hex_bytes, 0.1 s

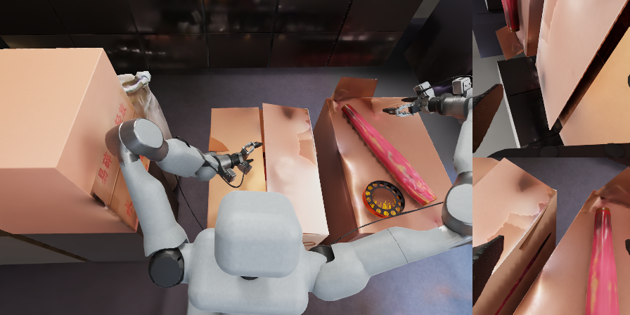R 601 748 673, -37 70 60, 85 0 52, 100. L 110 1010 627, 73 41 54, -33 91 -25, 100. Camera 1861, 1 86 51, 100 -1 0

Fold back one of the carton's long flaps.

800800800800800800000800800800800800800000
